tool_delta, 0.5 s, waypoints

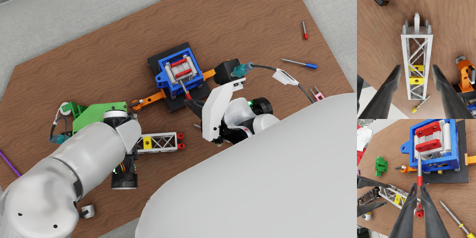R 24 699 153, -61 64 46, 79 49 35, 5. L -92 754 89, 0 100 1, -7 -1 100, 40. Camera 817, 0 99 17, 100 0 0

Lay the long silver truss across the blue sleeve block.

R500500500500500500495 L500499521500500500501
